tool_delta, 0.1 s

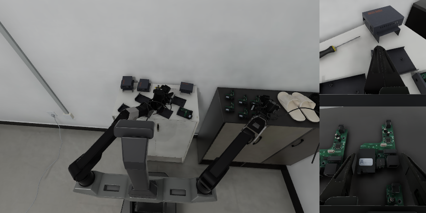R 682 917 714, 23 40 89, 97 0 -25, 69. L 86 847 744, 61 26 74, 77 -1 -64, 0. Camera 934, 0 80 60, 100 0 0

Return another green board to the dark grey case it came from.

R500500500500500500501 L500500500
